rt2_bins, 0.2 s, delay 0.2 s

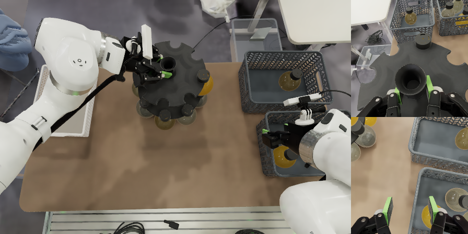R 466 -312 207, 46 11 -88, 22 -98 0, 64. L 662 18 250, 8 -81 -58, -100 -8 -2, 38. Camera 292 -5 862, 32 0 -95, -1 -100 0

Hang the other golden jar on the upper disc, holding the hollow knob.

0 113 111 120 128 128 112 62 128 128 128 128 128 128 187
